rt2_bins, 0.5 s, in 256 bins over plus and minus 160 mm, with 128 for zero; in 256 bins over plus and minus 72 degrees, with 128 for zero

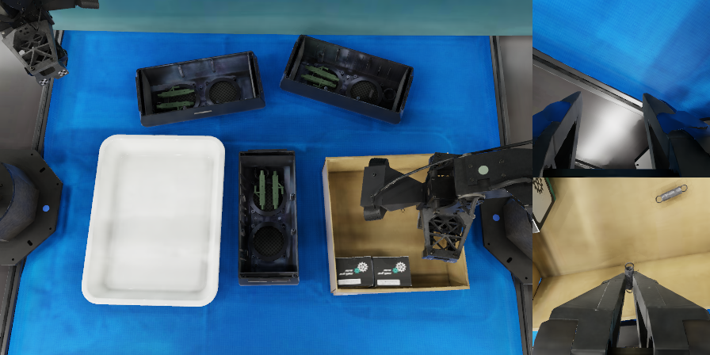R -9 -264 86, -1 -11 -99, 99 -13 0, 3. L 223 362 138, -1 0 -100, -85 -52 1, 40. Camera -169 -19 823, 29 3 -96, 4 -100 -2

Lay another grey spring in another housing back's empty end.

0 112 219 137 132 128 136 255 128 128 128 128 128 128 109
